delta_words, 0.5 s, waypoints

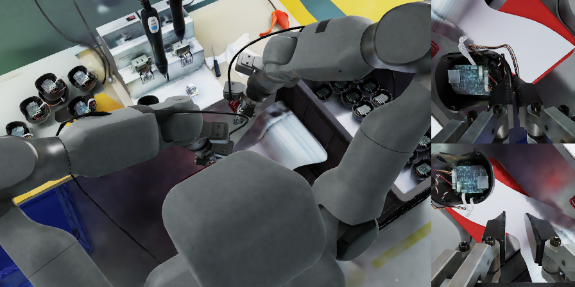R 59 963 584, -27 96 6, 21 0 98, 22. L -7 1005 485, 20 96 18, -15 21 -97, 4. Camera 1089, 0 88 47, 100 0 0

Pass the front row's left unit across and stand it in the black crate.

R left 20 down 3 near 11 ccw 1 close 1 L right 0 tipaway 0 close 4
